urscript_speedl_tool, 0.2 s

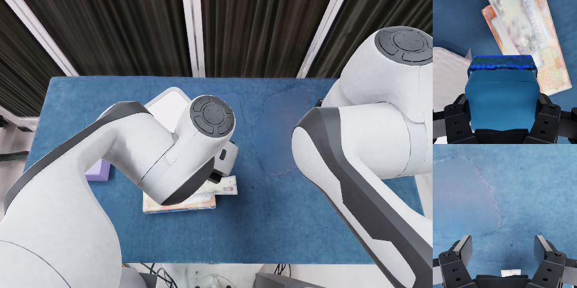R 228 593 227, 3 100 0, 9 0 -100, 64. L -83 688 218, -24 97 9, -35 0 -94, 56. Camera 864, 0 93 36, 100 0 0

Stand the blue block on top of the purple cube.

speedl(in_tool([-0.255, 0.025, 0.105, 0.00, 0.00, 0.00]), a=5) # right
rq_move(63) # right
speedl(in_tool([-0.233, 0.048, 0.069, -0.10, 0.02, -0.39]), a=5) # left
rq_move(209) # left
